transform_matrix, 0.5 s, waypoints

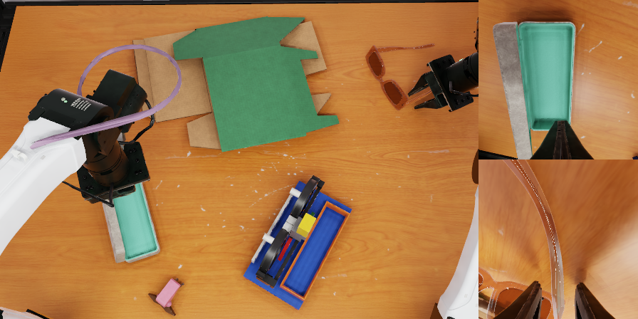R 484 -354 19, 10 46 -89, -86 -40 -30, 26. L 256 199 117, -1 0 -100, 33 -94 0, 0. Camera -7 -6 850, 40 2 -92, 0 -100 -2
right matrix: 0.493 -0.865 0.097 0.484 -0.794 -0.402 0.455 -0.354 -0.354 -0.301 -0.885 0.019; gripper: 0.026
left matrix: 0.945 0.328 -0.007 0.256 0.328 -0.945 0.001 0.199 -0.006 -0.003 -1.000 0.117; gripper: 0.000

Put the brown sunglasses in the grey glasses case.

right matrix: 0.498 -0.862 0.097 0.483 -0.791 -0.406 0.457 -0.354 -0.355 -0.305 -0.884 0.018; gripper: 0.021
left matrix: 0.946 0.325 -0.009 0.255 0.325 -0.946 -0.003 0.201 -0.010 0.000 -1.000 0.108
